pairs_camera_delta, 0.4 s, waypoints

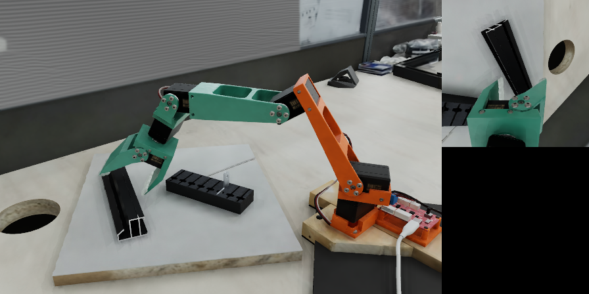R -113 40 511, -43 74 51, -90 -40 -18, 45. Camera 298, -1 -91 -42

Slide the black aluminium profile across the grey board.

position x=-8 y=+9 z=+5 rotation rx=+0.2 ry=-0.3 rz=+0.8 grip=-5
